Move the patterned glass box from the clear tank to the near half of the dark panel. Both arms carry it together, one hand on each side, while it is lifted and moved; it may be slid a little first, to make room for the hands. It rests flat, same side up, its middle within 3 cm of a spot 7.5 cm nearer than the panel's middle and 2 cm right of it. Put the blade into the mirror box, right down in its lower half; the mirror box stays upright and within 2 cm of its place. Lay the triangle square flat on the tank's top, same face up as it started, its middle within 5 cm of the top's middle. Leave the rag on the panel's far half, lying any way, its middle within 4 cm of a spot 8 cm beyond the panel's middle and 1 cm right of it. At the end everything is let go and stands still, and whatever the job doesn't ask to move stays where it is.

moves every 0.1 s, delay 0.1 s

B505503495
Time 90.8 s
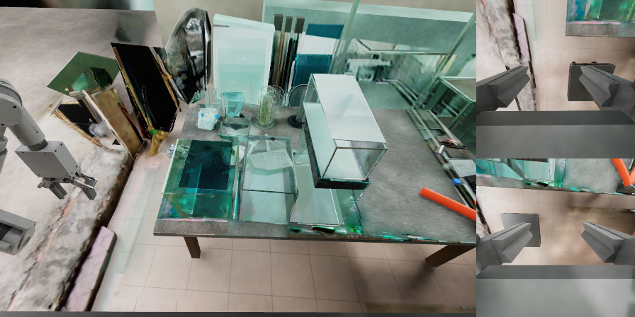C547 R636584319503600498600497502075e691526284 L379646347497600496600502498076e352613311 E500547

L502500502 B509505493
L502501502 B513507492
L502501501 B516509491
L502500501 B517509490
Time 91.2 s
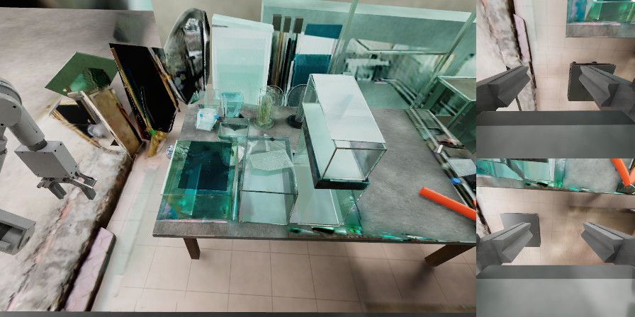C547 R636584319503600498600497502075e691526285 L379646348497600496600503498076e352613311 E500547

L502500502 B518510490
L502501501 B518510490
B518510490
B518510490
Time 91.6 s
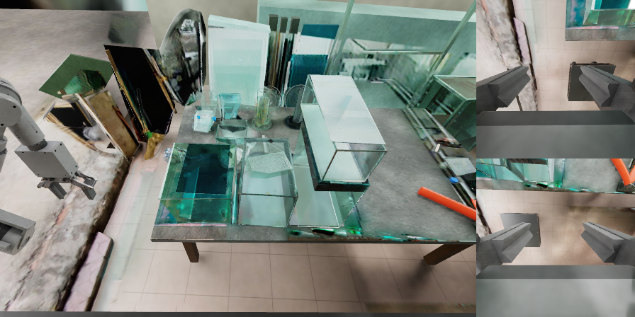C547 R636588322503600498600497503075e692529288 L380649348497600496600503499076e353616312 E500547

B518510490
B518510490
B517510489
B517510489
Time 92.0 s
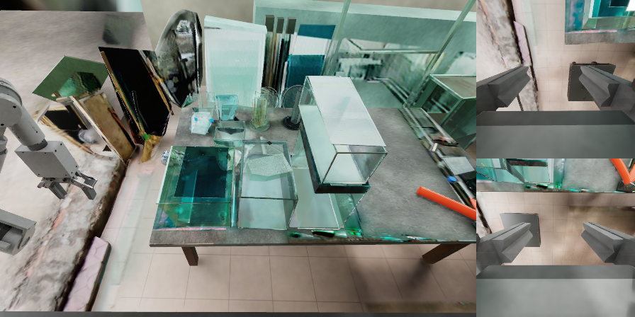C547 R637588316503600498600497502075e692529281 L381649345497600496600502498076e354617309 E500547

B517510490
B518510490
B518510490
B518510490
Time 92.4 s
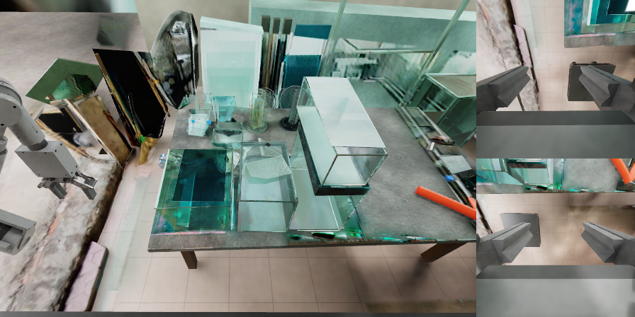C547 R635587319503600498600497502075e690529285 L378649347498600496600502499076e351616310 E500547

B518510490
B517510490
B517510489
B517510489
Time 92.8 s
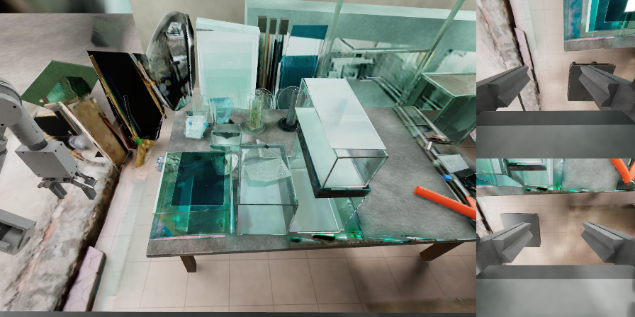C547 R638588321503600498600497504075e693530287 L381650345498600496600502500076e354617308 E500547

B518510489
B518510490
B518510490
B518510490
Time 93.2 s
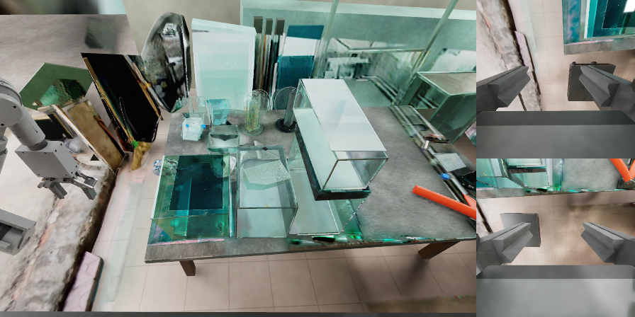C547 R635587319503600498600497502075e690528284 L379648348498600496600502498076e351616311 E500547

B518510490
B517510489
B517510490
B517510490
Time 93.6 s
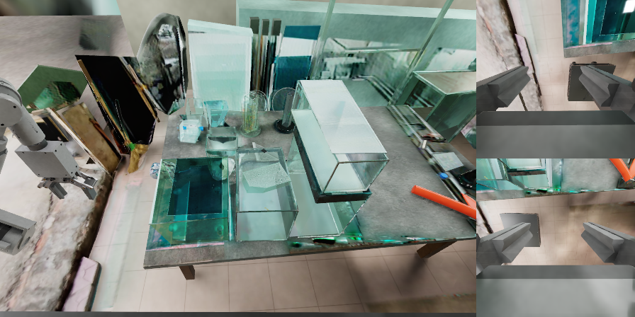C547 R638588318503600498600497503075e693530285 L381650344498600496600502500076e354617307 E500547

B517510489
B518510489
B518510490
B518510490
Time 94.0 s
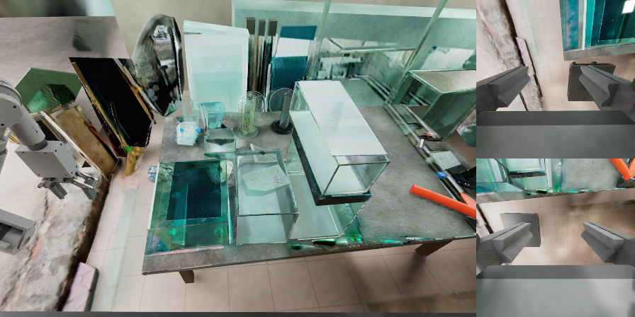C547 R636587319503600498600497502075e691529285 L380649346498600496600502499076e353616309 E500547

B518510490
B517510490
B517510489
B517510490
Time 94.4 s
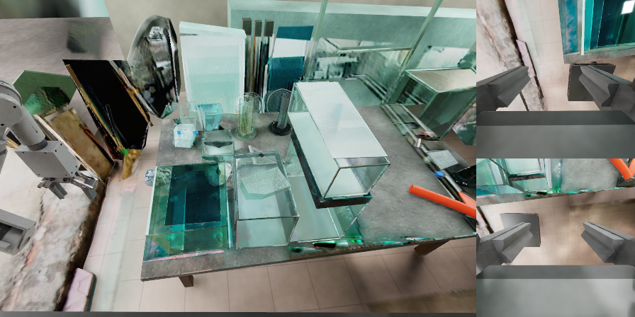C547 R636587320503600498600497503075e691529286 L379649347498600496600502499076e352616311 E500547

B518510490
B518510490
B518510490
B517510490
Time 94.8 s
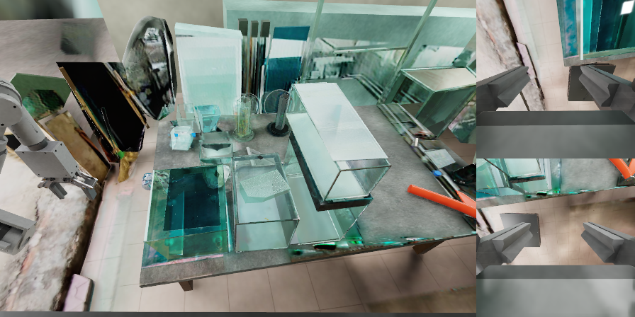C547 R634587321503600498600497503075e690529287 L377649346498600496600502500076e351616309 E500547

B517510489
B517510489
B517510489
B518510490
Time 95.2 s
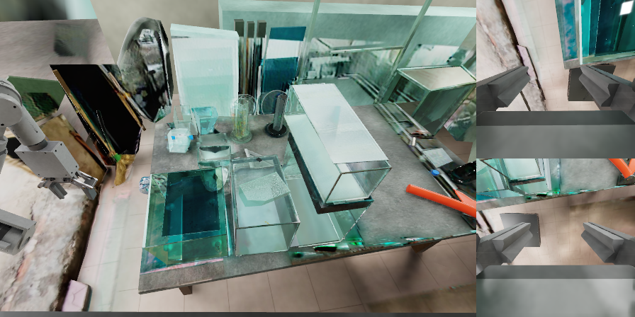C547 R638585320503600498600497502075e693527285 L381647349498600496600502498076e354614313 E500547

B518510490
B518511490
B517511490
B517511490
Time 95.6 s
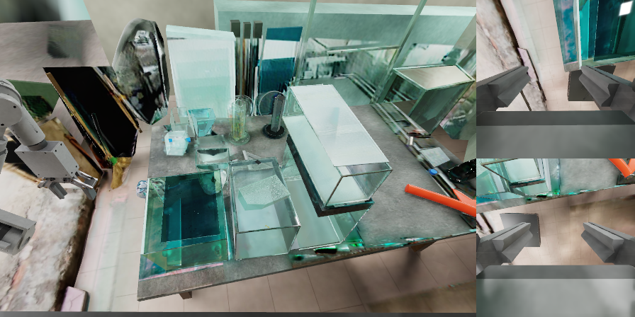C547 R634586323503600498600497503075e689527289 L377648350498600496600502499076e350615314 E500547

B517510490
B517510490
B518510489
B518510489
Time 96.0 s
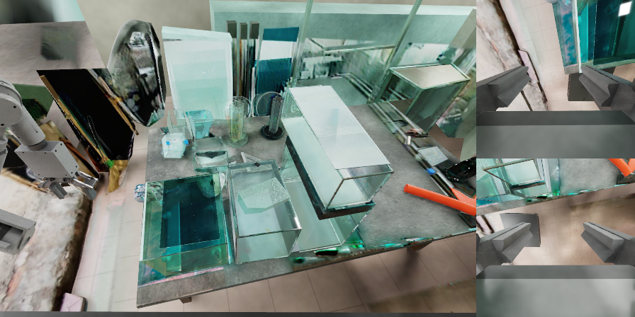C547 R637587321503600498600497503075e693528288 L380648347498600496600502499076e354615311 E500547

B518510489
B517510490
B517510490
B517510490
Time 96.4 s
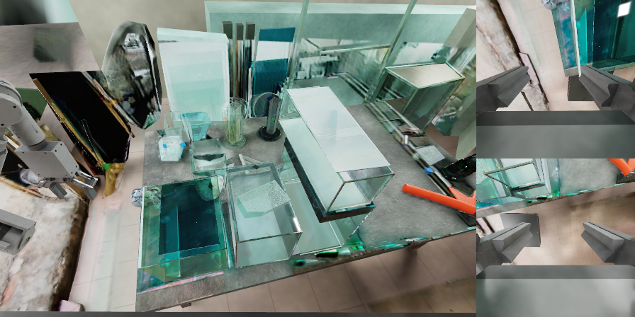C547 R637586318503600498600497501075e692527283 L380647348497600496600502498076e353615311 E500547

B517510490
B518510490
B518510490
B517510489
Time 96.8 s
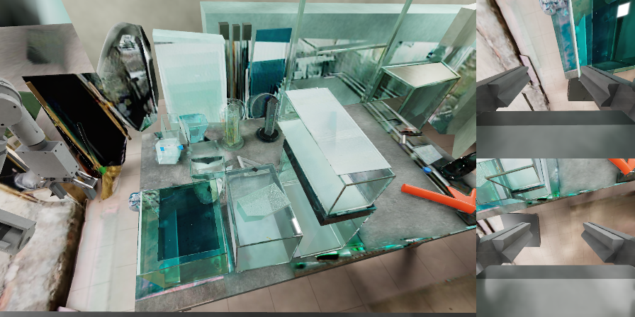C547 R639587323503600498600497503075e694528289 L382649349498600496600502499076e355616312 E500547

B517510489
B517511490
B517510490
B517511490
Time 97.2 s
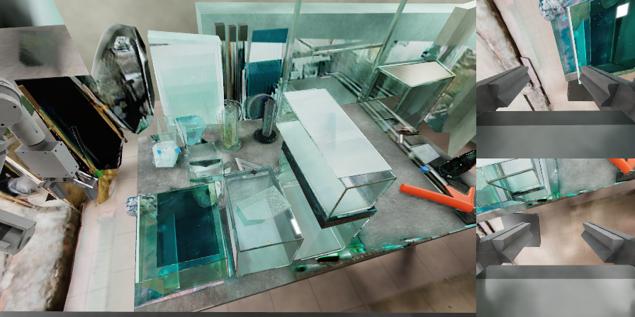C547 R634586319503600498600497502075e689528285 L377648347498600496600502499076e350615311 E500547

B518510490
B518510489
B518510490
B517510490
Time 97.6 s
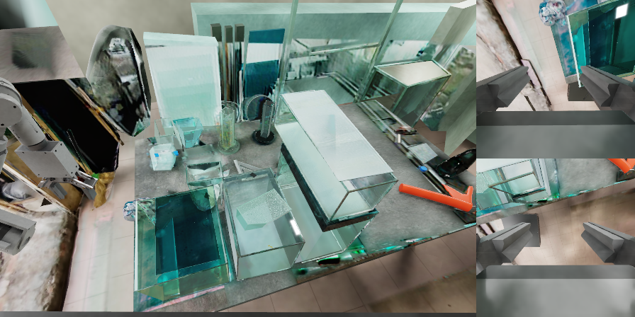C547 R639586318503600498600497502075e694528284 L383648347498600496600502498076e356615310 E500547

B517510489
B512508492
B508506495
B504504497
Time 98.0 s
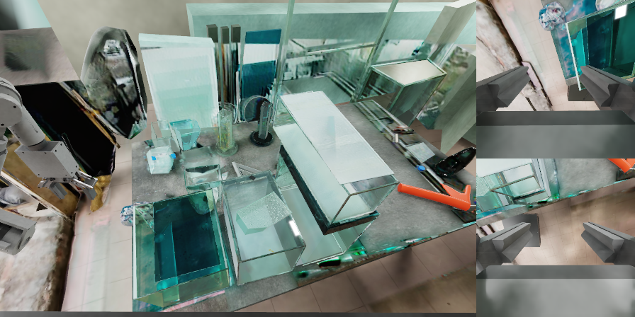C546 R637586324503600498600497503075e692528290 L380648350498600496600502500076e353615312 E500547

hold
hold
hold
hold
R489503502501497500466 L508502500500497499465
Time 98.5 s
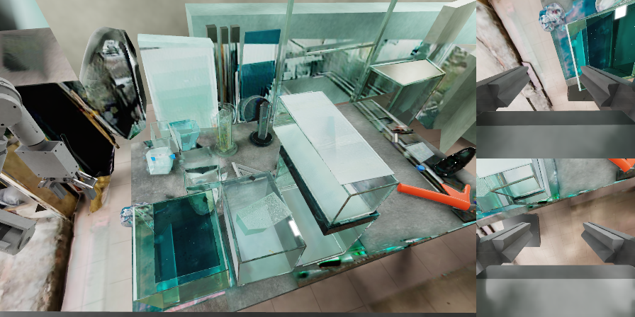C546 R637586324503600498600497503075e692527291 L380648349498600496600502500076e354615312 E500547

R478506505501495500466 L517504501499495498465
R464511510502491500476 L528506502499492497475e505499504
R453514513503488499500 L536508502499489497495e506499505
R447515513503487499505 L542510502499488496506
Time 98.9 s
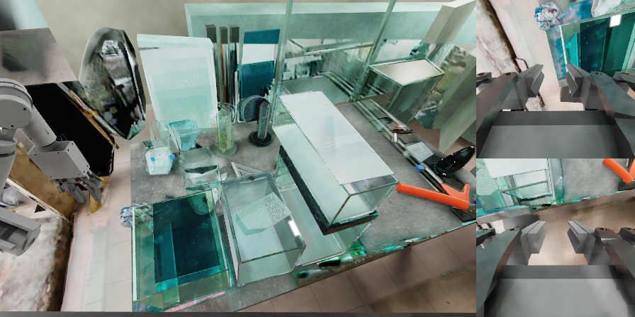C546 R625589327503600502599497513037e687522297 L389650350501600496599499512037e357616313 E500547

R444516514503486499500 L547511503499486495500
R443516514503486499500 L549511503498486495500e523506503
R443516514503486499500e455476538 L549511502498486495500e521505503
R443517514503486500500e451478536 L548512502498486496500
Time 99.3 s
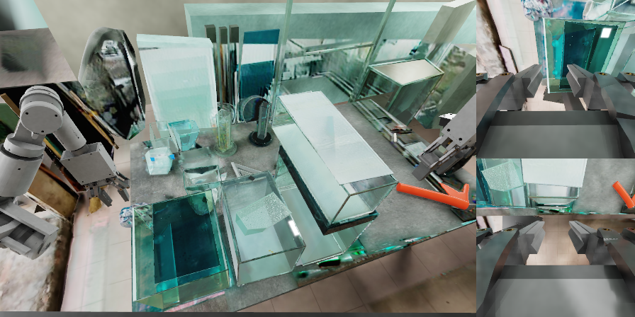C546 R601596333503600507594495533039e672513315 L409655351510599494594493534040e367619314 E500547

R443516515504486500500 L548512503499485496500
R443517514504485499500 L548511503499485495500
R444518514503485499500 L549511502498486495500
R446524514503485499500 L549511502498486495500
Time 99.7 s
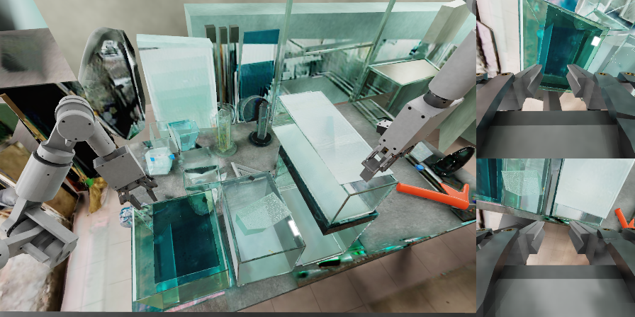C546 R577603339502599513585492552039e650508330 L430659353518598495583488555040e380623313 E500547

R448529514504484499500 L548511503499486495500
R455537514504483499500 L548511502499485495500
R461544513504482499500 L549511502498485495500
R472552512504483500500 L549511502498486496500
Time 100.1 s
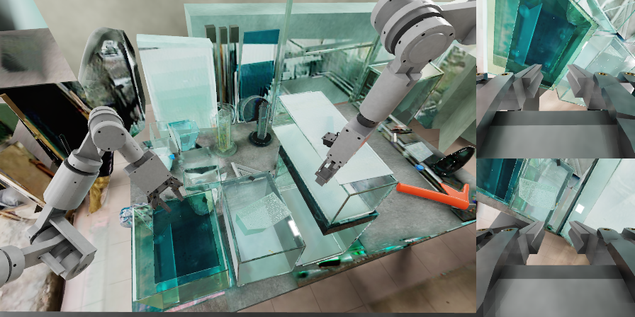C546 R555617346498598519569487571039e630513341 L451664354526597499566483573040e393626310 E500547

R481556511504483500500 L548511502499486496500
R491559509504484499500e485528511 L548511503499486495500e517502493
R497560507503485499500e490529510 L548512502498485495500e514500495
R503560507503486499500 L547511502499486495500
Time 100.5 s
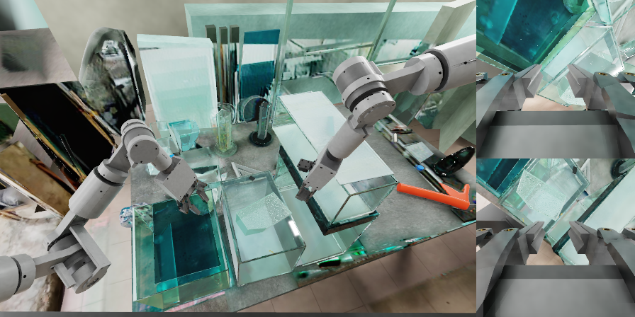C546 R549641351494597524549482585039e621525347 L473669356532595503546481587040e403627306 E500547

R506561506503487500500 L548511502499486495500
R506557505503487500500 L542510502499487496500e514498498
R506554505503488499500 L538508501499489497500e507496504
R503539503502491499500 L526506502499493498500
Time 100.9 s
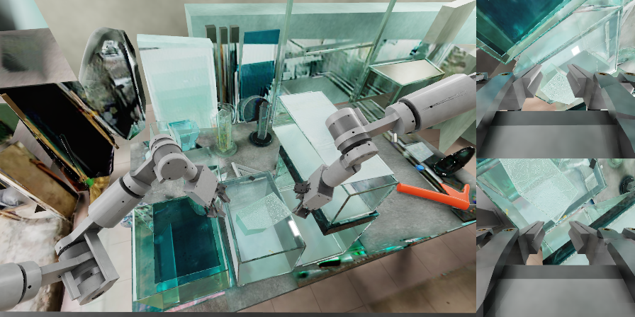C546 R550666354489596527531478592039e621540350 L491674357537593509525481595040e410628303 E500547

R503526501501494500500 L518504501500496498500
R502513501 L509501501e497498505
R500503500 Le494497507
hold
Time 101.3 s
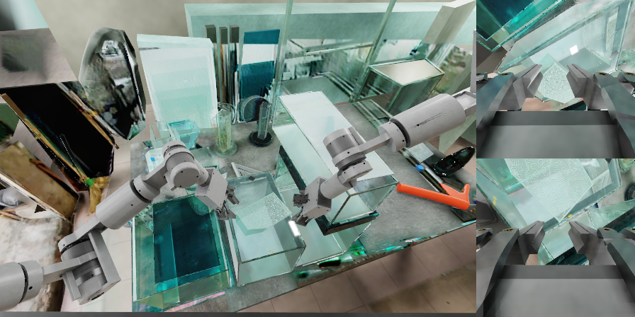C546 R551676355487595527524476594039e621547350 L498676357538592511519481596040e412627304 E500547

hold
hold
R500510504 L501510500
R500520507 L501520500
R500526508 L501525500e487501503
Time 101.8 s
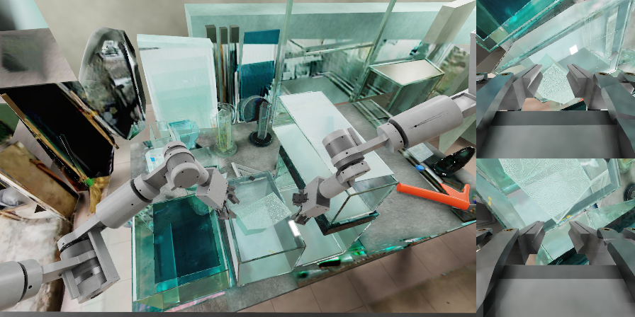C546 R551678356487595528524476594039e621549350 L499678358539591511519481596040e411627304 E500547

R499528509 L501528499e485500505
R496523509 L505521500
R493518508 L509514500
R491509504 L509506501
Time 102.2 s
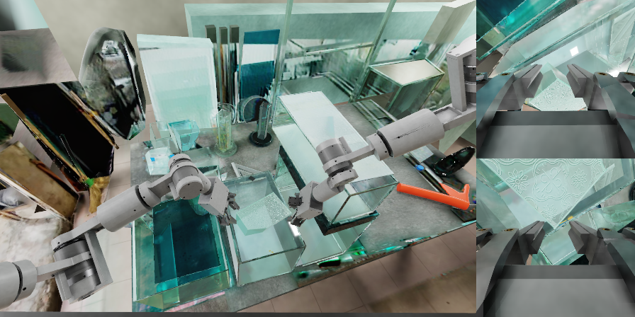C546 R550689361487595528524476594039e618556350 L499688358538592511519481596040e407627305 E500547

R491502501 L507501500e497493513
R493500501 L506500500e494492515
R495500500 L504500501
R495500500 L505499501
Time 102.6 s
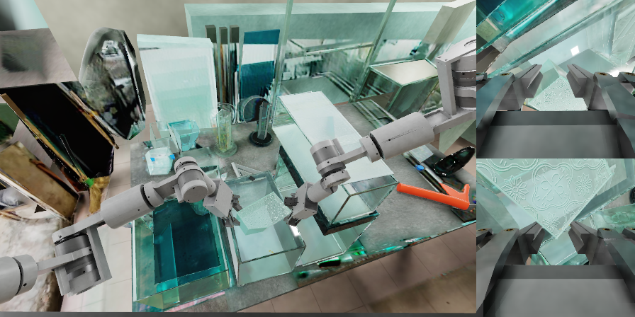C546 R548690362488595528524475594039e616558350 L502690358538592511519481596040e407625308 E500547

R494500499 L505500501
R496494499 L503494500e498494510
R497488499 L502488500e496493512
R497487499 L501486501
